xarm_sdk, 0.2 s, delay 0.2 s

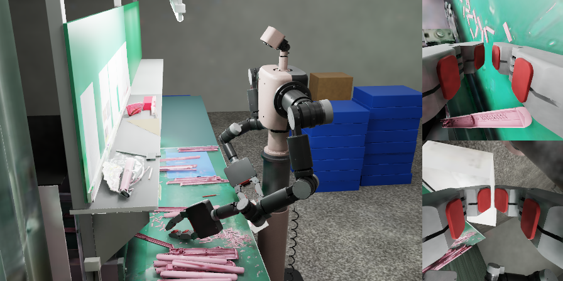R 108 88 15, -33 69 -65, -87 4 48, 9. L 546 254 20, 70 -47 -53, -38 38 -84, 22. Camera 533 1834 1027, -10 -93 -34, -99 11 0
right.set_servo_cartesian([107.9, 87.9, 15.5, 143.3, 35.9, -116.1])
right.set_gripper_position(73)
left.set_servo_cartesian([545.6, 253.7, 20.4, -122.3, 4.9, -127.1])
left.set_gripper_position(179)

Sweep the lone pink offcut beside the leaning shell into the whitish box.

right.set_servo_cartesian([107.8, 87.9, 15.5, 143.2, 35.9, -116.2])
right.set_gripper_position(71)
left.set_servo_cartesian([539.5, 245.4, 20.0, -122.3, 4.6, -126.9])
